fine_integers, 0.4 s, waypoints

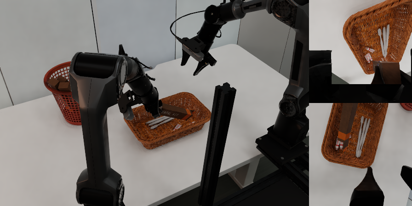R 350 -173 198, 17 33 -93, 94 24 26, 54. L 262 16 155, 15 -46 -87, 94 -20 27, 24. Camera -431 415 829, 67 -38 -63, -49 -87 0
34983,-17295,19813,-18086,-24269,-5735,5426,26175,1558,15465,21128,16017,-2216,2360

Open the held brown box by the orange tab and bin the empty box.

34113,-16802,19213,-17322,-23506,-4874,5508,26151,1111,16465,21565,16136,-1521,2069
